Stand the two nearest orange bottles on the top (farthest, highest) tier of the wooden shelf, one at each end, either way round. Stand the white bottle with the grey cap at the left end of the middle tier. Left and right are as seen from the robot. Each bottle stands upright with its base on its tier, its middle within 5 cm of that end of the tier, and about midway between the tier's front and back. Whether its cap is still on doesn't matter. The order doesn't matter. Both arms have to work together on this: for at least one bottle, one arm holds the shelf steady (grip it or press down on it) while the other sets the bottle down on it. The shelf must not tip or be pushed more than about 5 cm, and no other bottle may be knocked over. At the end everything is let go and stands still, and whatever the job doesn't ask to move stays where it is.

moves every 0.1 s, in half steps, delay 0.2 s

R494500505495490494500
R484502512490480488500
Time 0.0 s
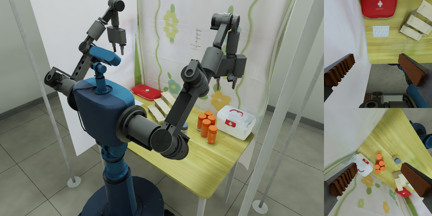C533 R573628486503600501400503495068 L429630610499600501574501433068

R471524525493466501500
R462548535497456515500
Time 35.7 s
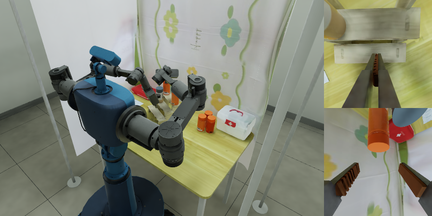C533 R507662591502553585400500502061 L490707565532594515540501408000

done
